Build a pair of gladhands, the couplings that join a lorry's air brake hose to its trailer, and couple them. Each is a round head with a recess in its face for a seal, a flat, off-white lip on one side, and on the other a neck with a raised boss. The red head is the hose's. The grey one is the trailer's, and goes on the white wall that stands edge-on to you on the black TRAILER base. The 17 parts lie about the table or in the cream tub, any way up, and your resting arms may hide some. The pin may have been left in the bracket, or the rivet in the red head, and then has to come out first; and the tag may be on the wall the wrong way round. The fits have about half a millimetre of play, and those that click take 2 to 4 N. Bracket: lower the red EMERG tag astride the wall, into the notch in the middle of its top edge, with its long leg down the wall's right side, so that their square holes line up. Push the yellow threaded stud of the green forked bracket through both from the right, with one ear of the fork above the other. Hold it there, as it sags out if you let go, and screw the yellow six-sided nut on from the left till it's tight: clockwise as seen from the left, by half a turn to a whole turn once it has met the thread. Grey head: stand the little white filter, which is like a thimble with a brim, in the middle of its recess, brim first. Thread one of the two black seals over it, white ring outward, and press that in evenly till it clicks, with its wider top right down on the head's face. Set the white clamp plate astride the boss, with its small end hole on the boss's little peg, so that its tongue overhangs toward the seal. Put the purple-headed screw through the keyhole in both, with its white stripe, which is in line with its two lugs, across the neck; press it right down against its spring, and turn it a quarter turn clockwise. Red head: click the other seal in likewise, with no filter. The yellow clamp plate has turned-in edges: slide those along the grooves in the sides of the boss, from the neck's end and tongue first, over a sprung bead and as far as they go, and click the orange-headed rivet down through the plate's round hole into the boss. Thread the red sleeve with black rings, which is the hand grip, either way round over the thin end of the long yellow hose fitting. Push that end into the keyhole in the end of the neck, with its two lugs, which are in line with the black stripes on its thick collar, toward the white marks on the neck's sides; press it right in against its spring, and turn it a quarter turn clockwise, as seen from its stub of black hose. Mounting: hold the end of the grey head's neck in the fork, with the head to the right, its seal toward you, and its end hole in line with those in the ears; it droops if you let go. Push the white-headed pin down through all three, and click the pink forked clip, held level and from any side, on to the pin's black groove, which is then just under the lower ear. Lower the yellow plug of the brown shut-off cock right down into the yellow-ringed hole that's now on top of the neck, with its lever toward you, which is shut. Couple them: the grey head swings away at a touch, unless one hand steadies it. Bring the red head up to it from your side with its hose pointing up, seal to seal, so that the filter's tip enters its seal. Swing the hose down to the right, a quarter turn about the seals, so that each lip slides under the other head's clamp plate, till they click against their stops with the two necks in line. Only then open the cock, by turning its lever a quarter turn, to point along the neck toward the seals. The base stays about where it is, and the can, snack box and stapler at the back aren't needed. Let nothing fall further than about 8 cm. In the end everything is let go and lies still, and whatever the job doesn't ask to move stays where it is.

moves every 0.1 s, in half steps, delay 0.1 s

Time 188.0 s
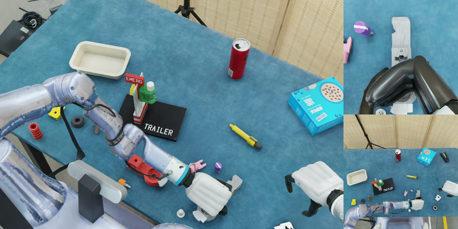C557 R574740346460590483460500592053e562661274 L530776362519596519569500428042e443688392

R460560450497516507500 L461428482478492521500
R451586443495516508500 L442452482470488528490
R453588451497514507500 L426478480463486532490
R455592457498514508500 L418506482464488534490
R454596460498514508500 L420520484466488533492
